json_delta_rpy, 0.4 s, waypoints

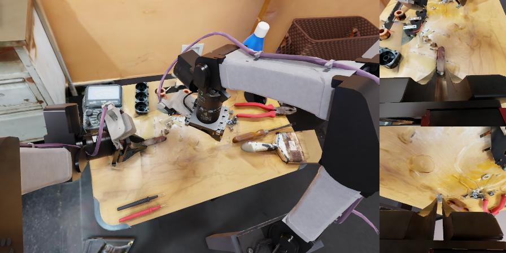R 285 -161 37, -9 -12 -99, 77 -63 1, 9. L 322 39 18, 11 -96 -27, -99 -12 0, 19. Camera 92 72 554, 40 -28 -87, -30 -94 16

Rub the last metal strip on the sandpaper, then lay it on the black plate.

{"right": {"position": {"x": 23.7, "y": 47.3, "z": 16.6}, "rotation": {"roll": 3.1, "pitch": -9.2, "yaw": -39.1}, "grip": 0.00}, "left": {"position": {"x": -0.2, "y": -1.1, "z": -2.8}, "rotation": {"roll": 0.7, "pitch": 0.4, "yaw": 0.3}, "grip": 0.09}}
